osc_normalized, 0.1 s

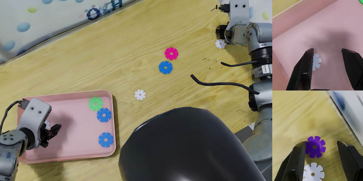R 339 -359 16, 49 -25 -84, -46 -89 0, 41. L 272 218 33, 32 -40 -86, -76 -65 2, 41. Camera 87 48 713, 25 -11 -96, -39 -92 0

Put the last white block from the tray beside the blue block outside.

[0.004, -0.002, 0.001, 0.000, 0.000, 0.000, -0.01, 0.001, 0.012, -0.004, 0.002, 0.001, 0.006, -0.01]
